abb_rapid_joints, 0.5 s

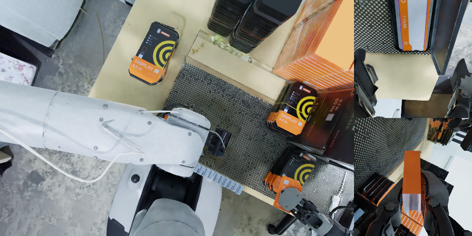R joints -58 16 7 -124 -148 31 -12, 216 -238 166, 36 80 -48, 0 52 85, 14. L joints 2 -58 15 -112 20 -10 -72, 290 83 118, -1 -1 -100, -100 6 1, 100. Camera 337 107 708, -2 -1 -100, 30 -95 0
T_ROB_R: MoveAbsJ [-58.1,15.5,7.4,-124.2,-148.3,30.9,-11.7], vmax, fine, tool0;
T_ROB_R: g_MoveTo 14.2;
T_ROB_L: MoveAbsJ [2.2,-58.4,15.4,-112.2,20.2,-9.7,-71.7], vmax, fine, tool0;
T_ROB_L: g_MoveTo 99.5;

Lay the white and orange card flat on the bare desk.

T_ROB_R: g_MoveTo 10.1;
T_ROB_L: MoveAbsJ [-0.8,-60.0,18.0,-109.9,18.6,-10.7,-69.9], vmax, fine, tool0;
T_ROB_L: g_MoveTo 99.8;
